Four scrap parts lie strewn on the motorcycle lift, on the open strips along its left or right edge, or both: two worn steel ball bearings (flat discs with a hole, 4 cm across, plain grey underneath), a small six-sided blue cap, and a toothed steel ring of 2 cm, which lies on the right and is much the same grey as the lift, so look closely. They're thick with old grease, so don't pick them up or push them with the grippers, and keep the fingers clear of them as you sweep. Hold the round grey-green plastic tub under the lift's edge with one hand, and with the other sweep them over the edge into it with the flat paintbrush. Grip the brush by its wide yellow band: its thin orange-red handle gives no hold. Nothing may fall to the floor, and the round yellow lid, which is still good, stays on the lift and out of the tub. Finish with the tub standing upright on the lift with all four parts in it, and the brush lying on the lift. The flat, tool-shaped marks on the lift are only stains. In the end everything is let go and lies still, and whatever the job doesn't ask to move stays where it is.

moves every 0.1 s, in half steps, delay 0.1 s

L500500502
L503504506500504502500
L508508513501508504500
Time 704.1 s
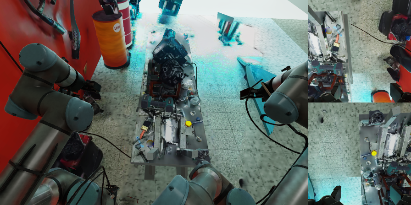C549 R615628368502588547400498507088 L436630378504588547400501507087

L514512522499514506500
L519520531500520510500
L527526540498528512500
L532532547499534516500
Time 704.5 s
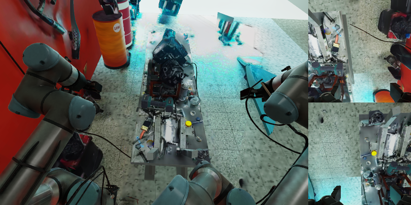C549 R615628368502588547400498507088 L437631380505589546401499512087

L538540557499540518500
L543548564498546523500
L548556569498552525500
L553562574498558527500
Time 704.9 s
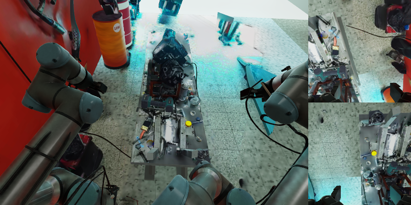C549 R615628368502588547400498507088 L442637387505589545405490530087

L558570578499562529500
L562578581499566529500
L567588584499572531500
L571596584497576533500
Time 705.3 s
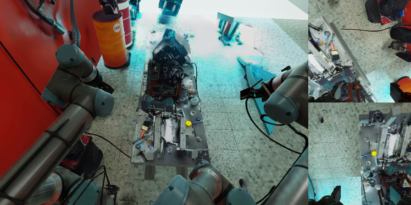C549 R615628368502588547400498507088 L448644396506590543416481550087

L573604583497580533500
L575612583498582535500
L576620581500584535500
L576626577500588535500
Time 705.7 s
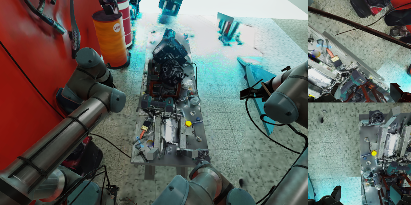C549 R615628368502588547400498507088 L458657407507592540443471577087

L577634572500590535500
L576640568500592535500
L577646562500594535500
L576652556500596535500
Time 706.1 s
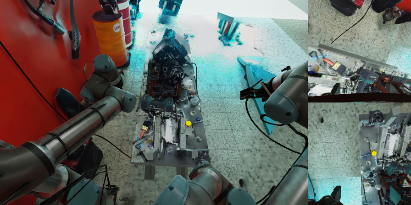C549 R615628368502588547400498507088 L467673416508593537480465592087

L573656549500596535500
L572660543500596535500
L569662535499596533500
L565664528499596533500
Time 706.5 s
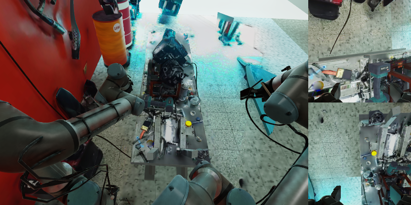C549 R615628368502588547400498507088 L476692422509594533522465591087

L562664520501596530500
L557664515501596530500
L554662507501594528500
L549658502501592528500
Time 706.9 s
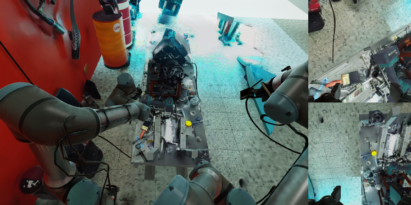C549 R615628368502588547400498507088 L483711425509595530560471574087

L546656494500590526500
L541650489500588524500
L536646484500586524500
L533640480500582522500
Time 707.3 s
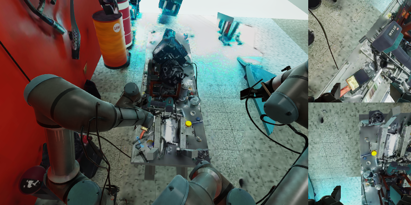C549 R615628368502588547400498507088 L487728424509596527583478550087

L529634477501578520500
L524626476501574518500
L520618474501570518500
L518608473501564516500
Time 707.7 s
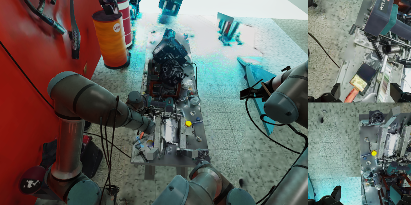C549 R615628368502588547400498507088 L491745422509597524598486517087

L514600473500558514500
L512588474500554512500
L510578474500548510500
L508568476500542510500
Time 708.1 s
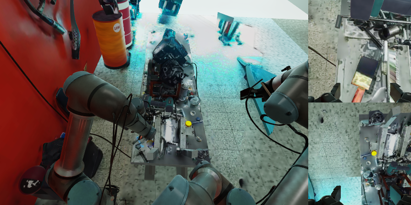C549 R615628368502588547400498507088 L493757419509597522599492493087

L507556481499534508500
L503544483501526506500
L502532488501518504500
L503520491500512502500
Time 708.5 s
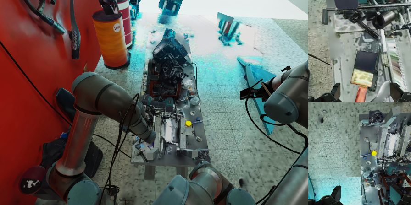C549 R615628368502588547400498507088 L493763416509597521598495479087

L501512496500508502500
L502508498
L502504498
hold
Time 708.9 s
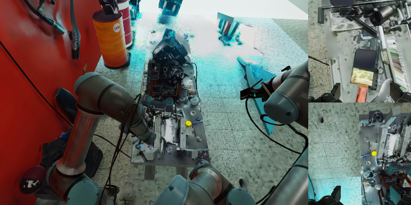C549 R615628368502588547400498507088 L493765416509597521597496477087

hold
R503500504
R511500514498500502500
R522500533497502505500
R536500557495502507500
R551504585493504509500
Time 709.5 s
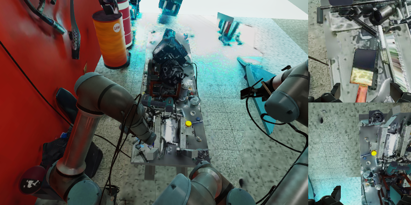C549 R616628370501589546400497507088 L494765416509597521597496476087

R565514613490504514500
R576528641488504516500
R583546669485506517500
R583570695483506519500
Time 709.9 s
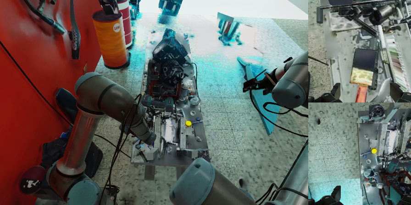C549 R623630382497590543401492509088 L494765416509597521597496476087

R581600718481508519500
R560586675486506514500
R554614688484506513500
R544644702482506513500
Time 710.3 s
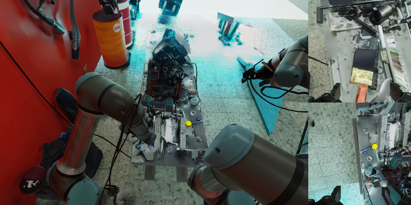C549 R633640408491593536402485513088 L494765416509597521597496476087

R531620663486506511500
R522656683484506511500
R508690695482506511500
R504660657485506509500
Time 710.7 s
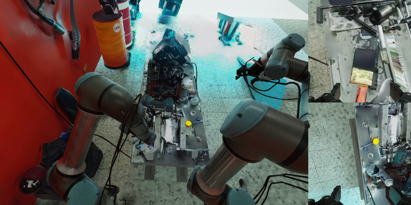C549 R637655427487594530403482516088 L494765416509597521597496476087

R490698670481506509500
R474730675479506510500
R476690638483506507500
R461724642483506507500
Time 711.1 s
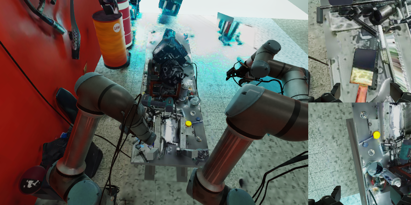C549 R636681450484596522404479520088 L494765416509597521597496476087

R446748639481506507500
R453702607487504504500
R440726603485504505500
R433736594485504505500
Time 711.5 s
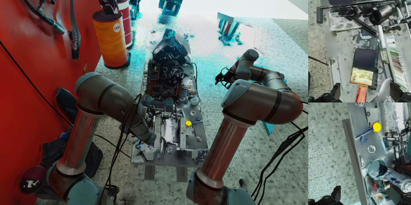C549 R630707465482597516405478524088 L494765416509597521597496476087

R445688570486504502500
R438700563486504502500
R434696554486504502500
R433692546488504502500
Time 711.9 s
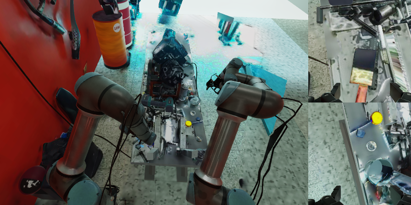C549 R624729473481597511406478527088 L494765416509597521597496476087

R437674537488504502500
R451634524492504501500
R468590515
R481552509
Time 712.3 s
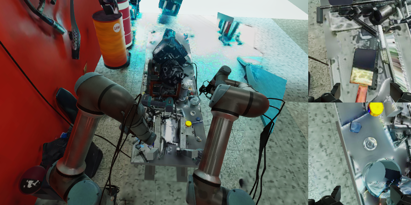C549 R616749478480598507407479529088 L494765416509597521597496476087

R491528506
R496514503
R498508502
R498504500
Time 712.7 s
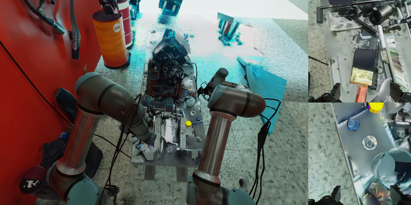C549 R615754479480598506407479530088 L494765416509597521597496476087

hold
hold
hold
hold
